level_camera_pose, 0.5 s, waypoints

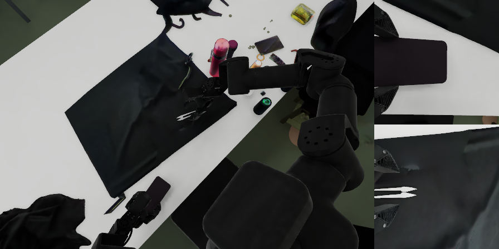R 3 930 311, -47 85 -23, -36 5 93, 53. L -156 950 -83, 29 89 35, 82 -4 -57, 79. Camera 994, 0 97 26, 100 0 0
R501733328453585477464505593053 L461737229529589535582496443079

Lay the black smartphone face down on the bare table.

R501737329454586480462502593052 L461742229526590534581499441037
